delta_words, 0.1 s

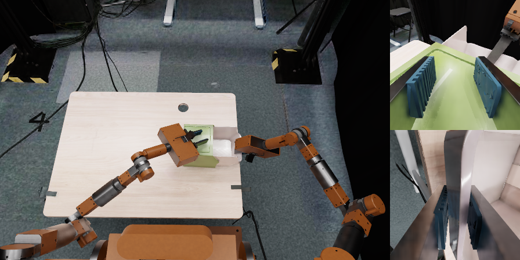R 192 1226 547, -51 84 20, -85 -52 2, 14. L 30 1131 569, 79 39 48, 52 0 -85, 36. Camera 1274, 0 88 47, 100 0 0

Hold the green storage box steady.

R left 14 away 1 tipnear 1 tipright 1 close 14 L right 0 open 1
